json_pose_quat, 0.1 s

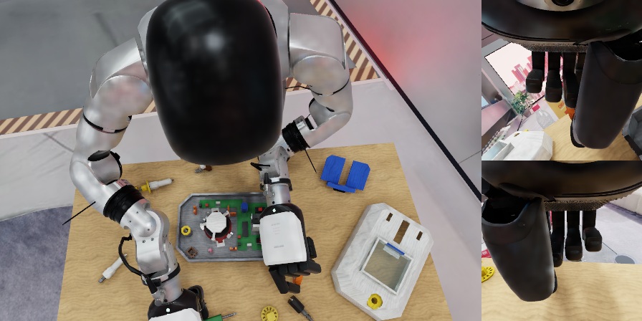R 355 -83 208, -5 25 -97, 99 16 0, 13, tips 4 96 210, -9 156 198, -14 78 131, -32 80 122, -51 87 115. L 280 123 230, 33 14 -93, -89 37 -26, 50, tips -54 -80 191, -71 -183 185, -50 -79 119, -66 -79 108, -83 -84 96. Camera 295 -6 895, -39 5 -92, 13 99 0
{"right": {"position": [0.355, -0.083, 0.208], "rotation": [0.099, -0.641, -0.757, -0.081], "gripper": 0.013, "thumb": [0.004, 0.096, 0.210], "index": [-0.009, 0.156, 0.198], "middle": [-0.014, 0.078, 0.131], "ring": [-0.032, 0.080, 0.122], "little": [-0.051, 0.087, 0.115]}, "left": {"position": [0.280, 0.123, 0.230], "rotation": [0.180, -0.559, 0.809, -0.036], "gripper": 0.050, "thumb": [-0.054, -0.080, 0.191], "index": [-0.071, -0.183, 0.185], "middle": [-0.050, -0.079, 0.119], "ring": [-0.066, -0.079, 0.108], "little": [-0.083, -0.084, 0.096]}}

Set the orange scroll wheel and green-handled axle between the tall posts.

{"right": {"gripper": 0.000}, "left": {"position": [0.279, 0.124, 0.229], "rotation": [0.176, -0.556, 0.812, -0.035], "gripper": 0.027, "thumb": [-0.054, -0.079, 0.191]}}
